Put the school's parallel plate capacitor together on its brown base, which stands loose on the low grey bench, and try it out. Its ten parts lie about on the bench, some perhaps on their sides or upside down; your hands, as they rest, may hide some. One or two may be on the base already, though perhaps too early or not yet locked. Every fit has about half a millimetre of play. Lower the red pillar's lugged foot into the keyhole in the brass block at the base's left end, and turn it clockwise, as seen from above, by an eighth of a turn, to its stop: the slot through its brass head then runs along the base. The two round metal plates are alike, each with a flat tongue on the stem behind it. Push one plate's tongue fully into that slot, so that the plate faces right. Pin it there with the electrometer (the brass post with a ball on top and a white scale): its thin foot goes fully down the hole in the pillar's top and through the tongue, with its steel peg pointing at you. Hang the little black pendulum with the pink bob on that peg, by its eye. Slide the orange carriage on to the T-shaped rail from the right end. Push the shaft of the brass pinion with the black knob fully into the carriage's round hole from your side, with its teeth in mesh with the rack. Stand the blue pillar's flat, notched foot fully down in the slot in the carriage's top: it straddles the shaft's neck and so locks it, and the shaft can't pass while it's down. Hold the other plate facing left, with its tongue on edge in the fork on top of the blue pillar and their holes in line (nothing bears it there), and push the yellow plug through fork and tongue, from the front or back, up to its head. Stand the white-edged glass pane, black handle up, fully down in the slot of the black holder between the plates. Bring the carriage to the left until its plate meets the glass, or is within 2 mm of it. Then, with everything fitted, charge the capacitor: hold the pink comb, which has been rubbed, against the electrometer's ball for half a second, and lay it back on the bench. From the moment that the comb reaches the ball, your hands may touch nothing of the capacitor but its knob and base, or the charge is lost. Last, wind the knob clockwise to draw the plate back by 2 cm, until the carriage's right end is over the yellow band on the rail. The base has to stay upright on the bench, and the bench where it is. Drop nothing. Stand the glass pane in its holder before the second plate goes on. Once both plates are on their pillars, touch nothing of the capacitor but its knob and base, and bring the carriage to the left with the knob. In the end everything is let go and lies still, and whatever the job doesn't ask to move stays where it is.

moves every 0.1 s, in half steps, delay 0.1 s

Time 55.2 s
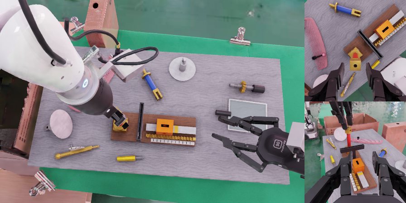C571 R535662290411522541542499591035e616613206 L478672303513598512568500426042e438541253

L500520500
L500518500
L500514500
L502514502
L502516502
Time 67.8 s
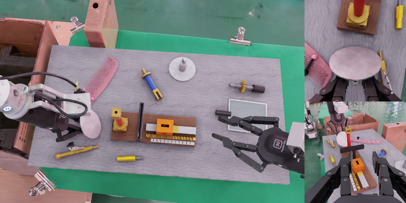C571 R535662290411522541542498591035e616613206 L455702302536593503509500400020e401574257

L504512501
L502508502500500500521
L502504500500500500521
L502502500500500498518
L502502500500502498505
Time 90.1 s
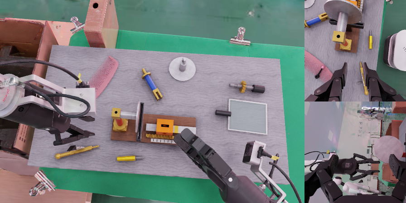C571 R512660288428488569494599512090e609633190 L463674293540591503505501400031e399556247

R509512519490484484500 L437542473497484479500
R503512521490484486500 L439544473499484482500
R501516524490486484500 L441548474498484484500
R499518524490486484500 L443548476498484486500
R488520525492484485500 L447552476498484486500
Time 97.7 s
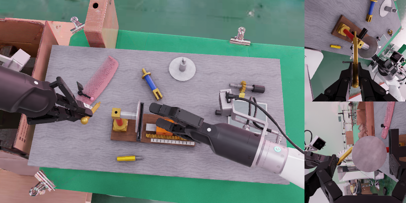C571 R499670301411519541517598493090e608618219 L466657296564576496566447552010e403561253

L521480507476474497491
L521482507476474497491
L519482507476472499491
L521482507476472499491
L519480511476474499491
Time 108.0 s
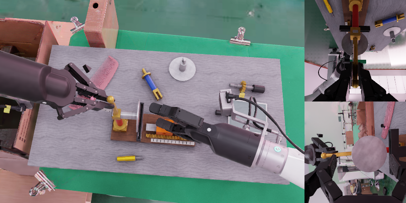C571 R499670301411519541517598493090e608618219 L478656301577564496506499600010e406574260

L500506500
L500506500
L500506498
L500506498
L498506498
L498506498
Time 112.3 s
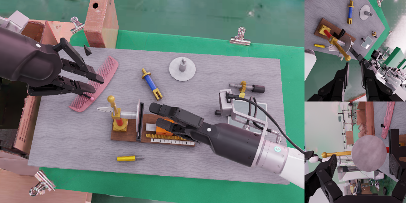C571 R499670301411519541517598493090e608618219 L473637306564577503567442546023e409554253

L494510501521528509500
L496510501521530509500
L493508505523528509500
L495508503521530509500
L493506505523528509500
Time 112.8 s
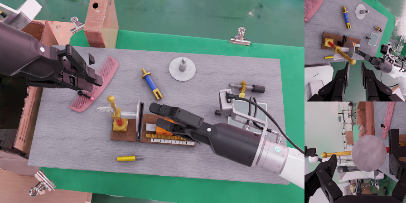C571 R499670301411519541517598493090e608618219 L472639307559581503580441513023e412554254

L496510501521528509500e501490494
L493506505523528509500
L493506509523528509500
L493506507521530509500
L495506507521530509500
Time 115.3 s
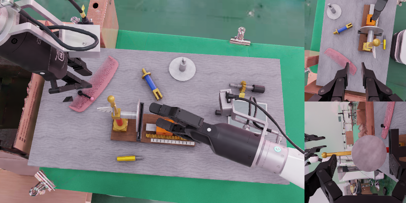C571 R499670301411519541517598493090e608618219 L466648312532595507502507400023e422548255

hold
hold
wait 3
L498504502505514505500
L495508505509530509500
L497508506511534510500
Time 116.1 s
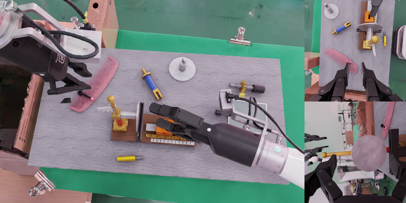C571 R499670301411519541517598493090e608618219 L466649312530595507493510401023e423549255

L498514502511534510500
L495512503511534510500
L497508506511534510500
L497508504511534510500
L497510504511536510500
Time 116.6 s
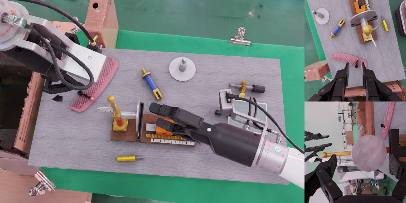C571 R499670301411519541517598493090e608618219 L465652313524597508461517410023e425549256

L495508505511536510500
L497508506510534512500
L497508506510534512500
L497508506509536509500
L495510505507536509500
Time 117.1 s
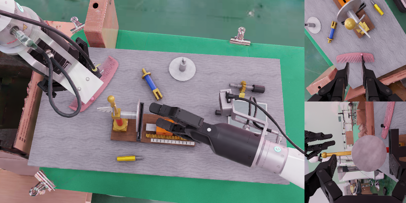C571 R499670301411519541517598493090e608618219 L464654314518598511432520430023e426548256

L495512503505534511500e521502507
L496514501505534511500e523502507
L498514502505534511500
L498514502505536511500
L498514502503536510500
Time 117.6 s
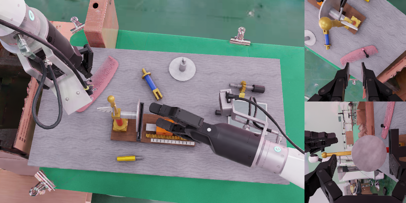C571 R499670301411519541517598493090e608618219 L462657316512599511411516457023e429548257

L497512504503536510500
L496514501504536513500
L496514501505534511500
L497512504505536511500
L497512506505536511500
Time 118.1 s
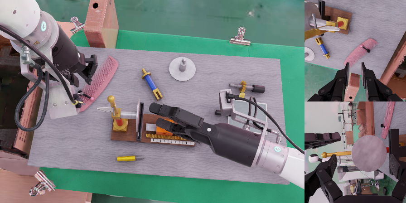C571 R499670301411519541517598493090e608618219 L461660317507599512401508490023e431550258

L498514502505536511500
L495514503503536510500
L495512505503536510500
L496514501503534510500
L498514502500536512500
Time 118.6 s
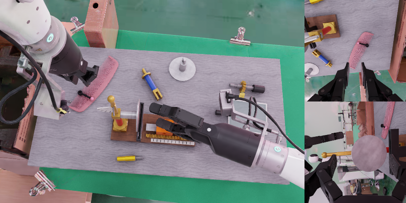C571 R499670301411519541517598493090e608618219 L459663318501599514403498524023e433551259

L497514504500536512500
L498518502498534512500
L496516501498536512500
L496516501498536512500
L496516501498536512500
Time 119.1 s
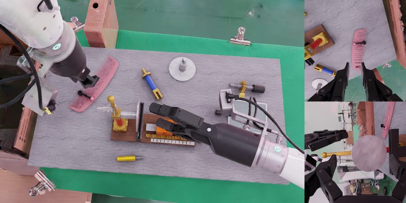C571 R499670301411519541517598493090e608618219 L458666319496599515417488555023e436553261

L496516501498534512500
L496516501498534512500
L498518502498536512500
L498518502499536510500
L498516502499536510500
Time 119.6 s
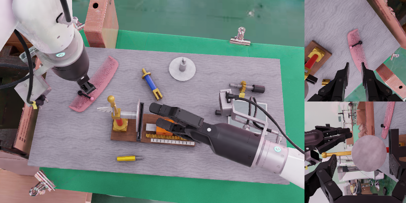C571 R499670301411519541517598493090e608618219 L457670320491598516442481579023e438555262

L495518503499536510500
L495520503498536512500
L496520501496536512500
L498520502497536510500
L497522504497534510500
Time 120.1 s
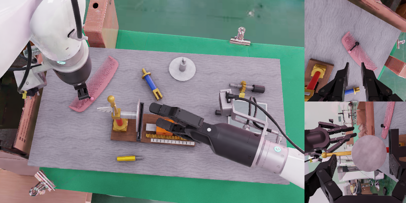C571 R499670301411519541517598493090e608618219 L456674321487597518474479594023e439557263

L497522504496534512500
L497522504496536512500
L500520502497534510500
L498514500497520506500
L498512500497512504500
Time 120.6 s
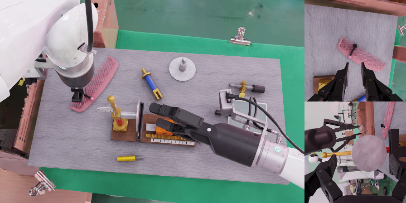C571 R499670301411519541517598493090e608618219 L455678322484597520505481598023e440560264

L498514500497514504500
L500516502499516506500
L500518500499516506500
L500516500497514504500
L498508500498506502500
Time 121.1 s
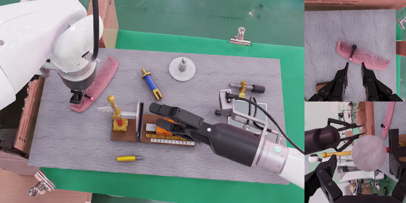C571 R499670301411519541517598493090e608618219 L454682323483596521519482596023e440562265

hold
hold
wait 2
L498522500497514506500
L496540501494530511500
L496548501494532513500
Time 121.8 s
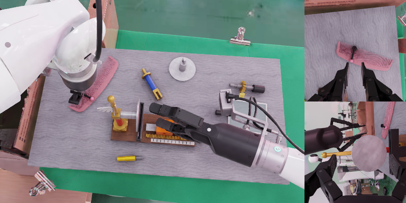C571 R499670301411519541517598493090e608618219 L454685323482596521529485595023e441564266

L496540501494524511500
L498534502495520507500
L498522502497512506500
L497516504
L497516504
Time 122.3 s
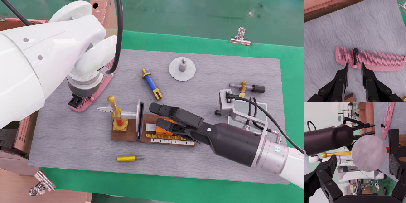C571 R499670301411519541517598493090e608618219 L453693323478595521546491588023e444570268

L496516501
L497516504
L497516504
L495516503
L498510502
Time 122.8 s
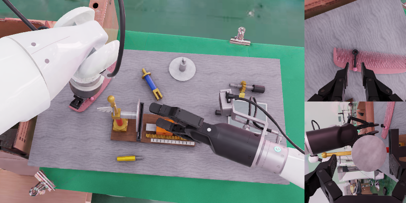C571 R499670301411519541517598493090e608618219 L453697324478595521546492588023e445573268

L498504502
hold
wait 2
L495518503
L493536505502502500500
L494536503
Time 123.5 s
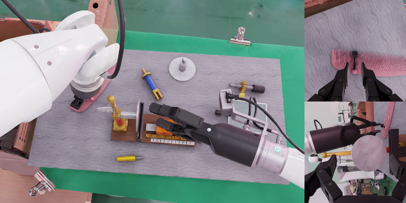C571 R499670301411519541517598493090e608618219 L452700325478595521547491588023e445575269

L496524501
L498510502500500500478
L498504500500502500478
L500502500500502500488
hold
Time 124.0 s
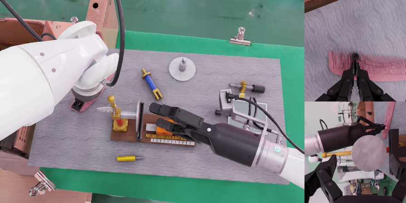C571 R499670301411519541517598493090e608618219 L452704325478595522548491587004e445577269

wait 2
L498484500
L498466500
L500454502
L502452502
L502470500
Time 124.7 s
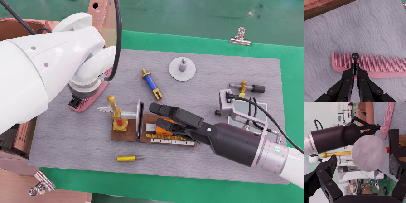C571 R499670301411519541517598493090e608618219 L452698325478595522548491587004e444574269

L502488500
hold
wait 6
R491482479500488500500 L478490497499484494497
R484466457500474500500 L454482496500470486497
R479456449502468500500 L448476499501464482497
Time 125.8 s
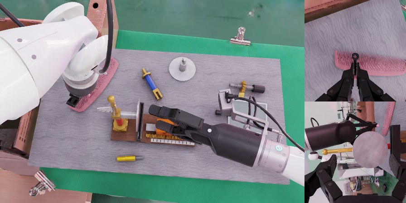C571 R498668298409519536517598493090e608616221 L450695324480596520542490590004e441571268

R479458445502466500500 L458480496499466480497
R479458445502466500500 L475482494499466478497
R479458445500468500500 L479484491499466478497
R487476466500480500500 L487486492497470475497
R496492487502494500500 L489488490497470475497
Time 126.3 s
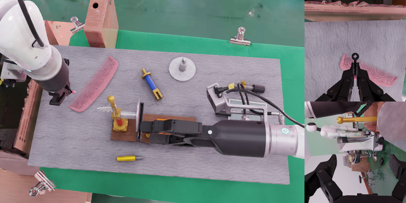C571 R493657285402518510518598498090e602611232 L442690323494599515511486598004e425569265

L491488491497468475497
L495488491497470475497
L497488494498470473497
L497490492496470473497
L497490492496470473497
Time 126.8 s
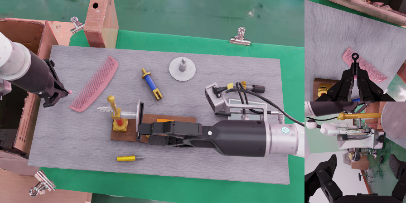C571 R493657285402518509518598499090e601611233 L442687320513598513481490598004e410570260

L498492488494470473497
L498492488494470473497
L497492490494470473497
L497492490494472473497
L497494490494470473497
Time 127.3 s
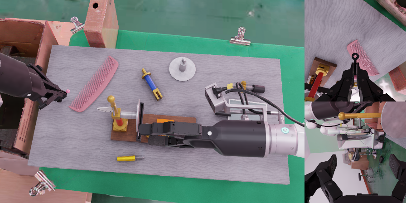C571 R493657284402518509518598499090e601611233 L443684317533593514456502590004e397574254

L498494488492470473497
L500494488492472473497
L502494488492474473497
L502494488492474473497
L500494488490474472497
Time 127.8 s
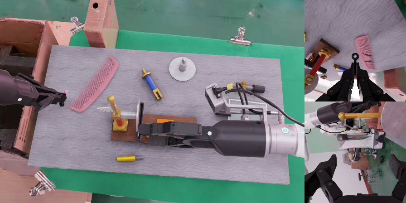C571 R493657284402518509518598499090e601611233 L444681315551584518438522576004e386581246

L500494488490474470497
L502494488490474470497
L500496488490474472497
L500496488490474472497
L500496488490474470497
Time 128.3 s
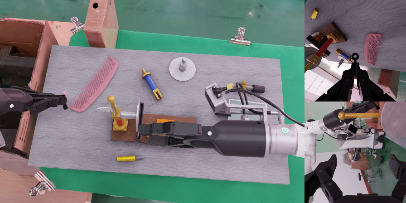C571 R493657284402518509518598499090e601611233 L446678312567570525432544558004e378588237

L500496488488476470497
L502496486488476470497
L504496486488478470497
L500498486488478470497
L502498486486480468497
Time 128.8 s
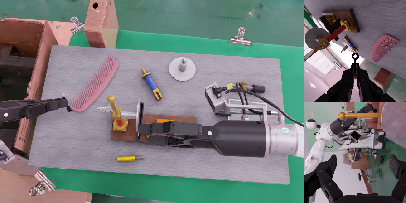C571 R493657284402518509518598499090e601611233 L448675310578552535437567540004e374596228

L504500482486480468497
L506500485486480468497
L504500482486480468497
L504500484486480470497
L506500483486480470497
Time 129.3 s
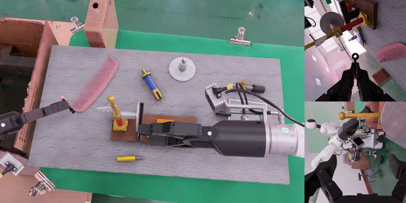C571 R493657284402518509518598499090e601611233 L449672307584532545455587522004e372605223

L506498485486480468497
L506500483487482466497
L510500483487484466497
L512500484487486466497
L512498484487486464497
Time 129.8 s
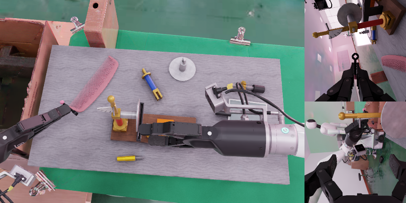C571 R493657284402518509518598499090e601611233 L451669304582512556480598507004e373614218

L514498484489486464497
L512500484488488468497
L512502486488488470497e517550468
L507502491493490479497e512538469
L510508483491492479497
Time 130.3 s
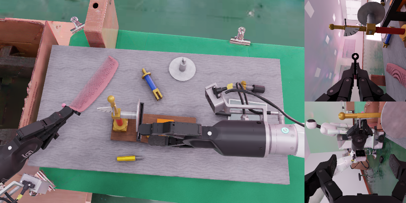C571 R493657284402518509518598499090e601611233 L453666302576495565509600498004e377627213

L510500487489490474497
L512500490491492477497
L507504493495496489497
L503504496
hold
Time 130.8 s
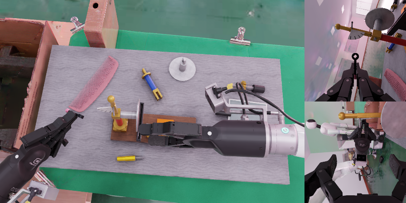C571 R493657284402518509518598499090e601611233 L455666300570487570524597493004e380633210

L498504500
L500504500
L500504498
hold
hold
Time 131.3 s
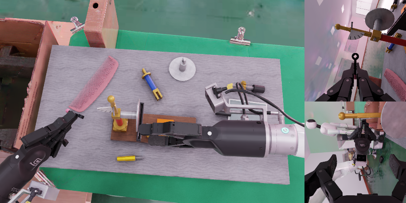C571 R493657284402518509518598499090e601611233 L455666300570487570524597493004e380634209

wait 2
L505498497496496485497
L509494491492490471497
L518494484491488462497
L518492484491488460497
L518492486491490462497
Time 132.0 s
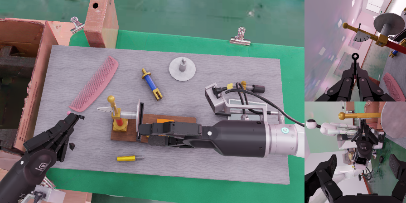C571 R493657284402518509518598499090e601611233 L456665299562478575543590491004e386641206

L516492486491490462497e549552454
L516492488491488462497e554552449
L521500483491490462497
L523496483491490460497
L518492486491490462497
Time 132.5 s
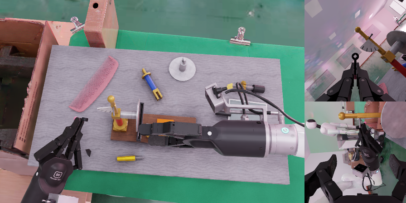C571 R493657284402518509518598499090e601611233 L459663296545466583571570491004e398653196

L520492487491490460497
L520494487491490460497e571534451
L524494485491492460497e576532448
L529498484491492462497
L534498485491492462497
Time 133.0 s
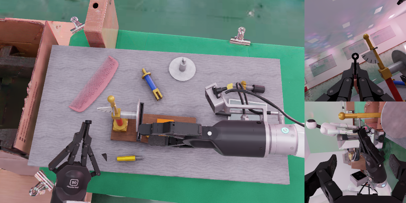C571 R493657284402518509518598499090e601611233 L464661293525461589591541493004e414661187

L536496485491492460497
L540500485491496462497
L544502488492500469497
L538502491493500477497e557502468
L523500493496498487497e539500469
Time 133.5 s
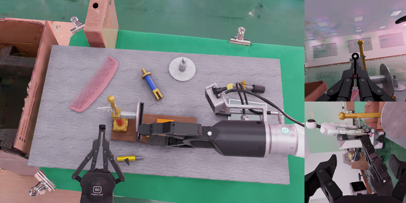C571 R493657284402518509518598499090e601611233 L472662290509463592599512495004e430665182

L520502503497500492497
L516500512497502492497
L516500514497500492497
L514498512499500494497e523500497
L514498512499500494497
